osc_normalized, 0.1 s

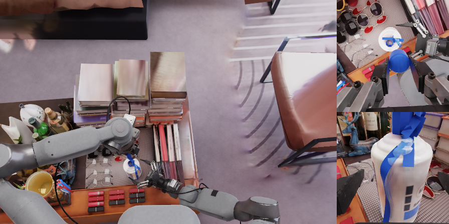R 382 141 109, 49 85 -20, 87 -50 0, 100. L 381 136 323, 0 0 -100, -34 -94 0, 28. Camera 40 -12 1480, 42 -1 -91, 0 -100 1

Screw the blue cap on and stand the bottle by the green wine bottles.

[0.008, 0.013, -0.005, 0.000, 0.000, 0.000, -1.00, 0.000, 0.000, 0.000, 0.000, 0.000, 0.000, 1.00]
